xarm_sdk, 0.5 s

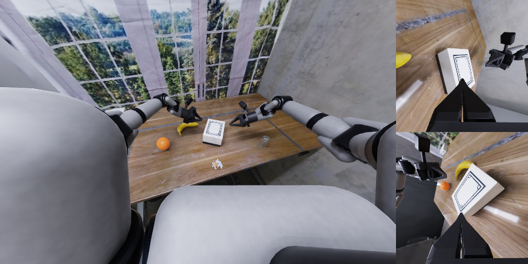R 545 -142 141, 7 86 -50, 41 -49 -77, 0. L 588 38 139, 15 -85 -50, -37 -52 77, 0. Base. Camera 63 63 571, 69 -1 -72, -1 -100 1
right.set_servo_cartesian([545.3, -141.5, 141.4, -123.2, -23.0, 9.5])
right.set_gripper_position(0)
left.set_servo_cartesian([588.2, 37.5, 138.5, 123.1, -23.3, -4.3])
left.set_gripper_position(0)
base.move(0.0, 0.0, 0.0)

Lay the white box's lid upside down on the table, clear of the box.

right.set_servo_cartesian([550.8, -147.3, 73.2, -124.7, -22.6, 11.2])
left.set_servo_cartesian([588.8, 37.8, 73.5, 124.0, -22.4, -4.1])
base.move(0.0, -0.1, 0.0)
